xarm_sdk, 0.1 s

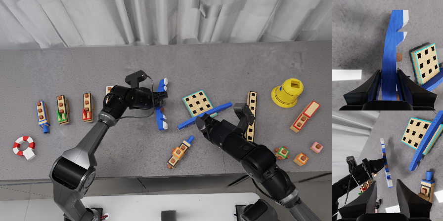R 263 -111 211, 67 45 -59, -33 -54 -78, 31. L 406 32 76, 32 -42 -85, 7 -88 46, 24. Camera -6 -8 888, 42 1 -91, -2 -100 -2
right.set_servo_cartesian([262.8, -110.8, 211.2, -127.4, -12.2, -46.7])
right.set_gripper_position(267)
left.set_servo_cartesian([406.4, 31.8, 75.8, 151.5, -14.7, 12.2])
left.set_gripper_position(202)

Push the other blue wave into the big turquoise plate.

right.set_servo_cartesian([265.3, -94.4, 196.7, -128.6, -18.6, -44.4])
right.set_gripper_position(271)
left.set_servo_cartesian([398.4, 2.2, 87.4, 146.2, -8.3, 16.4])
left.set_gripper_position(0)
